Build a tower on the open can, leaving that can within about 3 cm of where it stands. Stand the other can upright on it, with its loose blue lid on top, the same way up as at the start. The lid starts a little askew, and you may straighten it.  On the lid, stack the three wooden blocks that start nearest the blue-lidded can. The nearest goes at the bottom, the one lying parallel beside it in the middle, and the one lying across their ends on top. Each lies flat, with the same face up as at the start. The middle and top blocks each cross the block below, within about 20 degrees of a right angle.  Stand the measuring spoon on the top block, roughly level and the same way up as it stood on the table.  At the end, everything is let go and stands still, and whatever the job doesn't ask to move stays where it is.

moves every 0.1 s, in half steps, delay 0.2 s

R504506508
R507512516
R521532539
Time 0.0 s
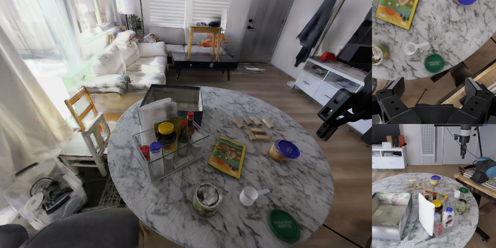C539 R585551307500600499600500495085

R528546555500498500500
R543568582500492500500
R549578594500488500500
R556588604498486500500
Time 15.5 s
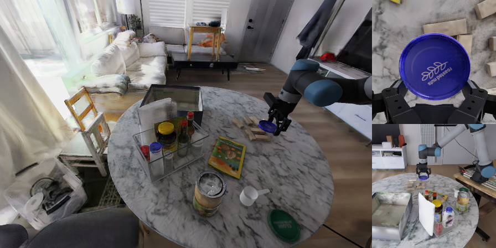C539 R610612388500600499505501600075

R502482502
R500456500
R498436496
R481414479
R465404463
R438414434
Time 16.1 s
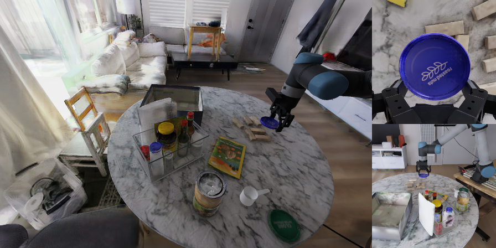C539 R609605387500600499505501600075

R425430417
R411458403
R409472401
R408488397
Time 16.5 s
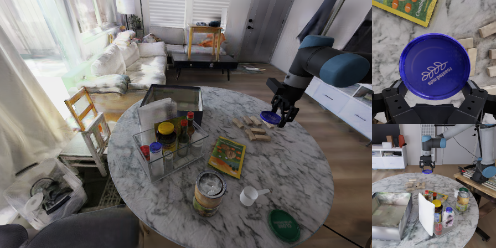C539 R599591376500600499505501600075

R408494395
R410498395
R408500395
R408500397
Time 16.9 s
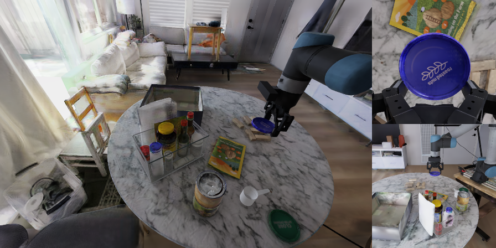C539 R583589357501600499505501600075

R408500397
R410498397
R410500397
R408500397
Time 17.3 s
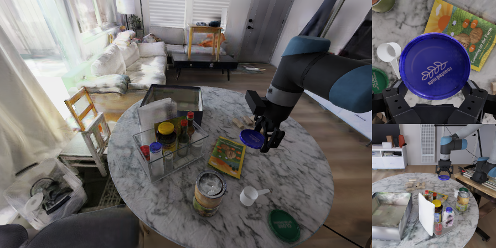C539 R566589339501600499505501600074

R408502395
R410506399
R413512403
R429526425
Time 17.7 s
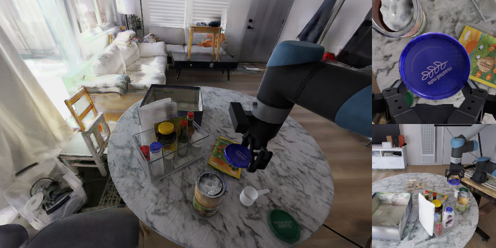C539 R550589321501600499505501600074

R444538442
R467542471
R481540485
R486532500
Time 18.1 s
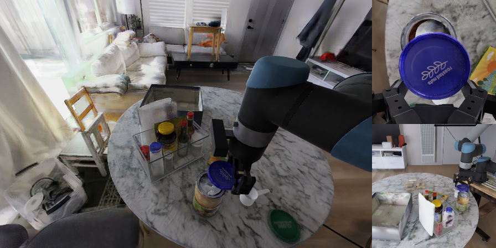C539 R538594308501600500505500600074

R482528497
R478518497
R478512499
R484504499
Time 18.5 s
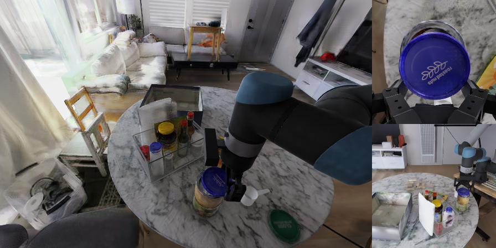C539 R535599308501600500505500600074

R492502500
hold
hold
hold
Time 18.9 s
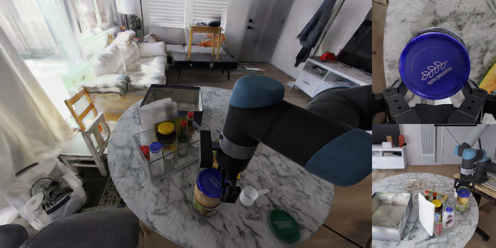C539 R532600308501600500505500600074

R498500500500500502514
R498498500500500502511
R508496500500500500511
R518494499502500500505
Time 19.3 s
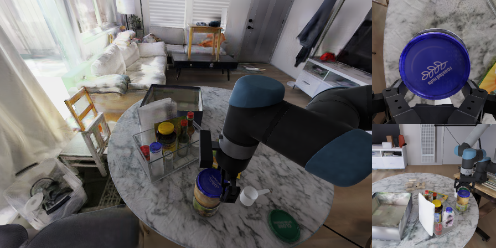C539 R532600308500600500505500600077

R540484499
R556476498
R579474519
R593482539
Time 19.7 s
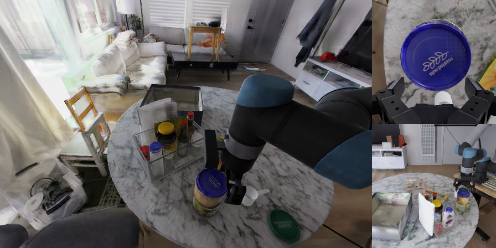C539 R536599307500600500505500600085

R601498576
R599510594
R596522609
R592524609
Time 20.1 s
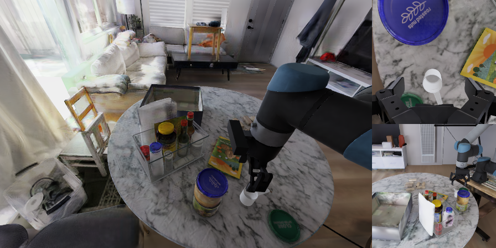C539 R552596316500600500505500600085

R592526611498500500460
R590526613498500500460
R590526615500500500460
R590526615500500500473
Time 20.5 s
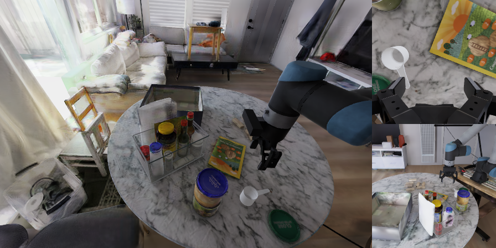C539 R569600336500600500505500600075

R590524615500500500489
R590526615
R590524615
R592526613
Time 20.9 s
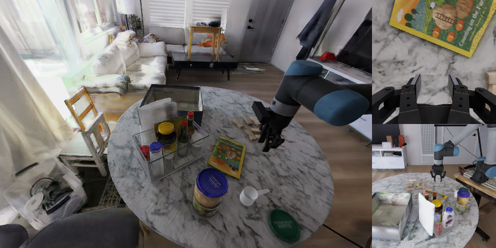C539 R584605356500600499505501600040

R586524607
R580524601
R565518582
R556514568
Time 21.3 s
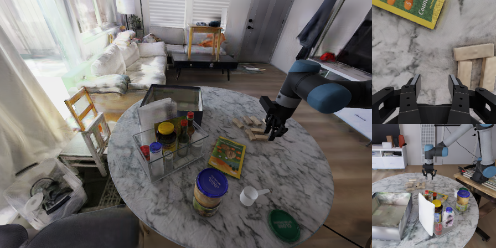C539 R600610376500600499505501600040

R536510543
R527508531
R512504512
R508502506
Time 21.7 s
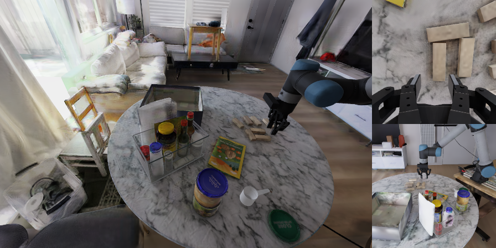C539 R609612387500600500505500600040

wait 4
R496506502
R488512502
R476532505
R470548505
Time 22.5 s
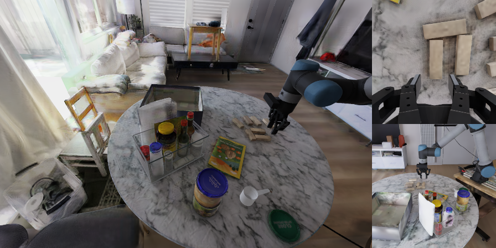C539 R609613388500600499505501600040

R476556505
R488552502
R496538500
R496530498
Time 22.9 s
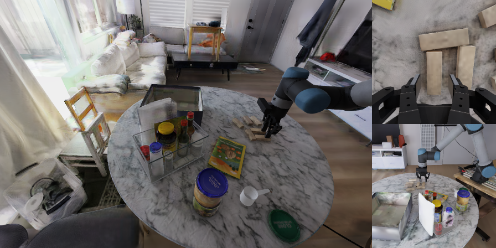C539 R605621389500600500505500600040

R496514498
R498508496
R498502496500500500460
R498500496500500500460
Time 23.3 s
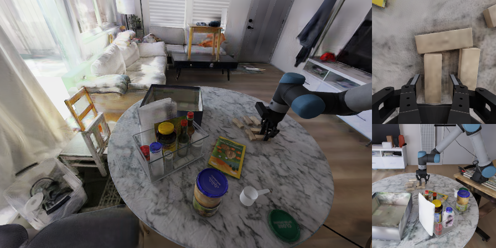C539 R605625389500600500505500600040

R498500498500500500462
R498500498500500500477
R498500498500500500478
R500500498500500500478
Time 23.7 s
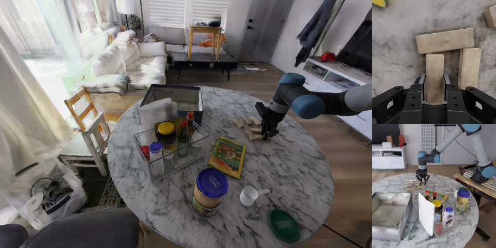C539 R605625389500600500505500600022

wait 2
R500488500
R500476500
R498444498
R496418496
R475392477
R455382458
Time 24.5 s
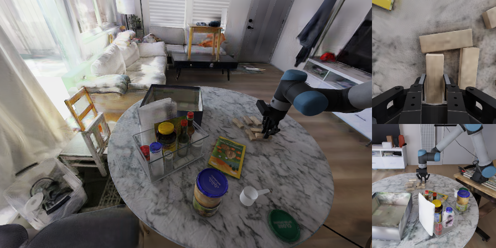C539 R605620388500600499505501600022

R428392431
R417408415
R403432401
R402442398
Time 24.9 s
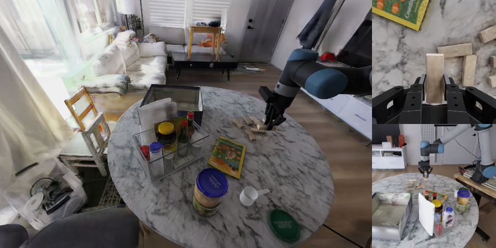C539 R596601380500600499505501600022

R400458394
R398464392
R398470392
R396470392
